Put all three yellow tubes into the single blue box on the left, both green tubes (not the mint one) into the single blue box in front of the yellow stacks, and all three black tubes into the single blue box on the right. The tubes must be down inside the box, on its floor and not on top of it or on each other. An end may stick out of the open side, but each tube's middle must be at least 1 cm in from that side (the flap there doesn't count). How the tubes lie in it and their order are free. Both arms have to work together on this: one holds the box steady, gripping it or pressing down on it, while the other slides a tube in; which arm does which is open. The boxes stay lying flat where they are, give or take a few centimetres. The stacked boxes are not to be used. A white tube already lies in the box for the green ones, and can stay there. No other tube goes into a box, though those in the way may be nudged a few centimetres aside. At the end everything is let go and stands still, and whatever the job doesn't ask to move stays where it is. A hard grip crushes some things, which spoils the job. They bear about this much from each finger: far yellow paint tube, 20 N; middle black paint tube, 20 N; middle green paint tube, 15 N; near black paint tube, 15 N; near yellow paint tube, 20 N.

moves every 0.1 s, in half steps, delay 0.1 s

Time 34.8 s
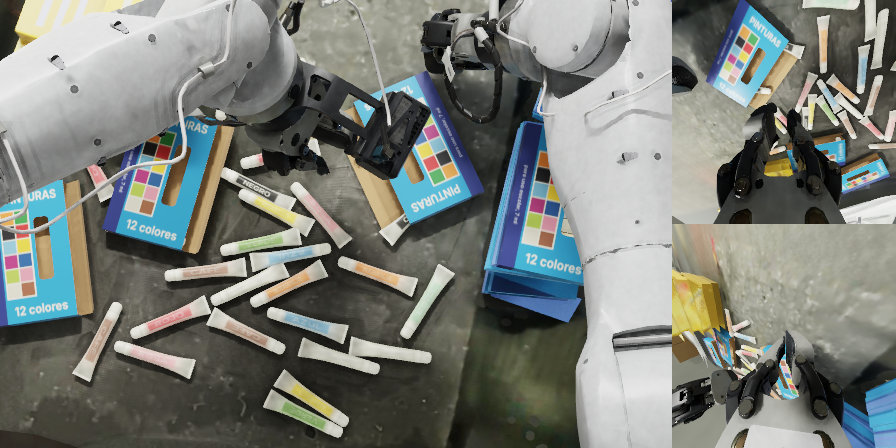C580 R524754340451583528586551500000e556682246 L499744307532593482448502415013e424654273

R507468499 L472498509503564508500e596432505
R509468500 L472496509503568508500e589464498
R512468499 L478494505502568505500e585484492
R511468496 L482496501500568504500e580498487
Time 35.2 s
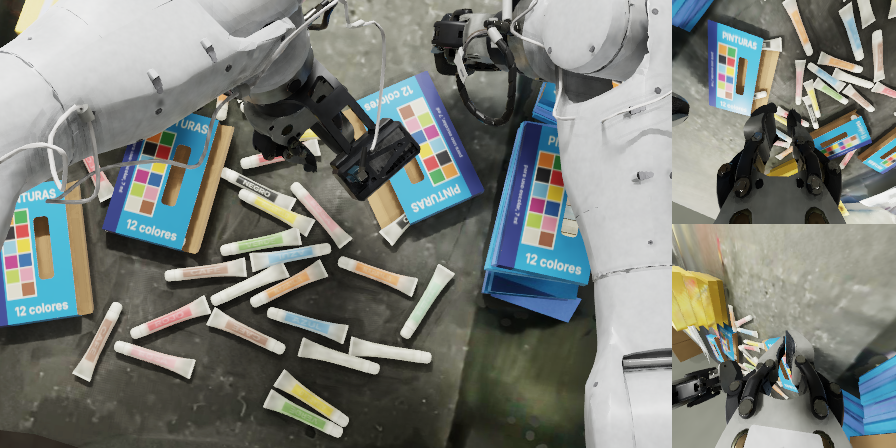C580 R526749338451583528586551500000e558686243 L496744307523594473420503440013e439643275

R510468498 L484498502502564505500e572510486
R510468498 L489502504503556503500
R511468496 L491504500501552503500
R511470496 L493508497499552502500
